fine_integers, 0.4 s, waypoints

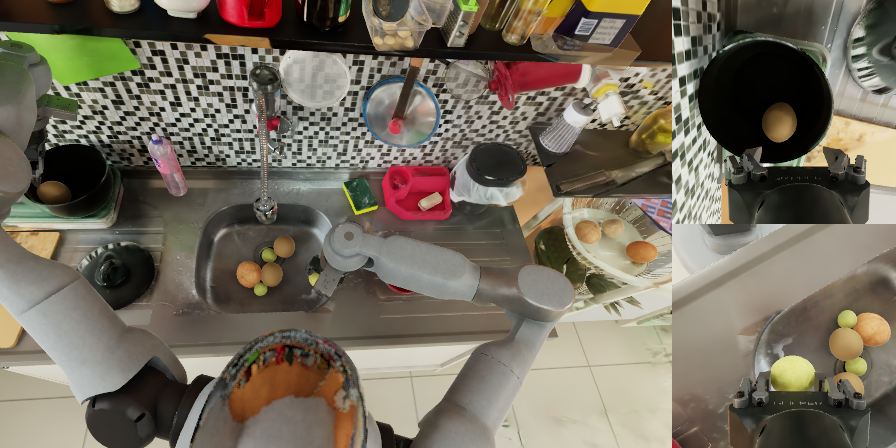R 371 23 159, 11 17 -98, 22 96 19, 49. L 404 738 296, -16 30 -94, -89 -45 0, 78. Camera -2 -3 1113, 50 2 -87, 23 -97 11
37092,2320,15906,3503,30201,2778,4935,40404,73800,29646,-24933,15353,4406,7826

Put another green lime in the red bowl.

42355,-11467,20712,8762,28886,2612,821,40404,73798,29647,-24942,15352,4407,7860
